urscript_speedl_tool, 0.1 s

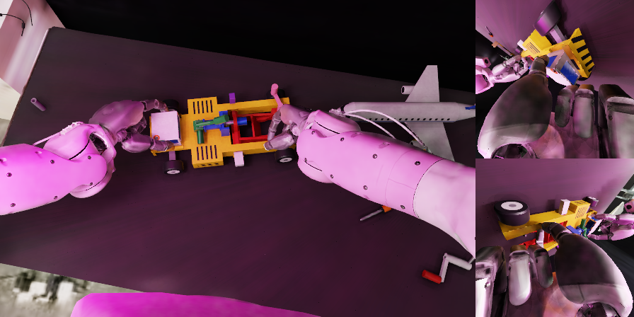R 67 747 277, -45 88 -15, -38 -34 -86, 4, tips -41 -90 193, -40 -99 191, -26 -78 97, -6 -81 91, 13 -87 80. L -163 733 294, 51 86 4, -22 8 97, 63, tips -57 63 195, -59 140 196, -28 80 95, -8 83 91, 11 89 80. Camera 802, 0 95 30, 100 0 0

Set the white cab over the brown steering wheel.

speedl(in_tool([0.000, 0.000, 0.000, 0.00, 0.00, 0.00]), a=5) # right
rq_move(244) # right
set_thumb([0.000, 0.000, 0.000]) # right
set_index([0.000, 0.000, 0.000]) # right
set_middle([0.000, 0.000, 0.000]) # right
set_ring([0.000, 0.000, 0.000]) # right
set_little([0.000, 0.000, 0.000]) # right
speedl(in_tool([0.000, 0.000, 0.000, 0.00, 0.00, 0.00]), a=5) # left
rq_move(184) # left
set_thumb([0.000, 0.000, 0.000]) # left
set_index([0.000, 0.000, 0.000]) # left
set_middle([0.000, 0.000, 0.000]) # left
set_ring([0.000, 0.000, 0.000]) # left
set_little([0.000, 0.000, 0.000]) # left
